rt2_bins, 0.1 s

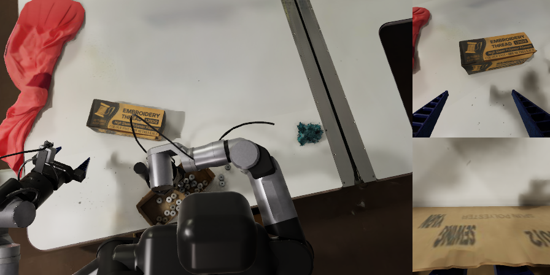R 245 103 38, -1 -1 -100, 63 -77 0, 31. L 339 417 222, 74 -31 -60, -39 -92 -1, 103. Camera 71 -1 1221, 29 -2 -96, -5 -100 1

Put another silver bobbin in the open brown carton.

0 128 128 137 128 128 128 178 128 128 128 128 128 128 0
